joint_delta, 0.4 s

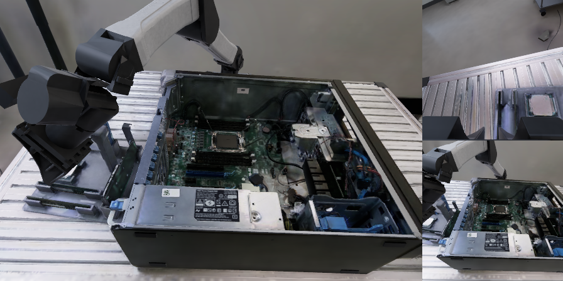R joints -8 143 133 -41 36 59, 594 -158 109, 42 -66 -63, -91 -29 -30, 20. Camera 738 188 489, -66 -21 -72, -36 93 6

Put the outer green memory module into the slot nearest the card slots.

R491556532508509520499
